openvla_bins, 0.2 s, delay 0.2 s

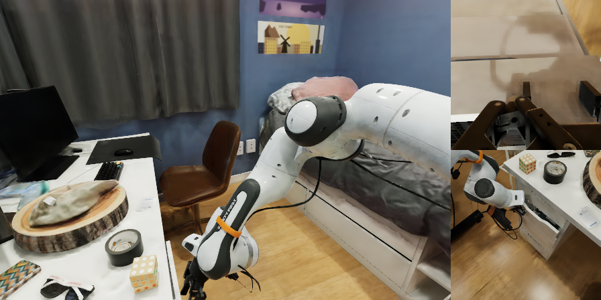R -129 489 710, -42 90 15, 35 31 -88, 57. Camera 526, -3 -93 -37

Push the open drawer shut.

123 129 127 128 129 128 166
